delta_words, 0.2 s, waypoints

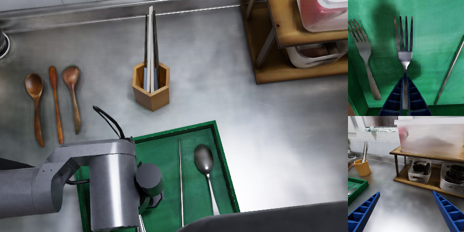R 422 637 157, -47 25 85, 88 1 48, 101. L -79 795 67, 1 100 1, 98 -1 19, 6. Camera 841, 0 95 32, 100 0 0

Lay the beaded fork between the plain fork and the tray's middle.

L left 15 down 4 near 3 tipnear 1 ccw 1 close 6
